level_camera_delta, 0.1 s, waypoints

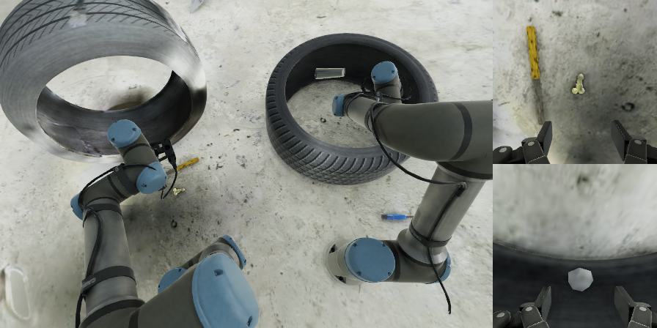R 562 941 661, 51 85 16, -26 -3 96, 74. L -388 823 312, -7 100 -3, 41 0 -91, 70. Camera 994, -8 92 39, 100 9 0

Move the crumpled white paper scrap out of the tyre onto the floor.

R508508501499499500499 L500500499500501501501
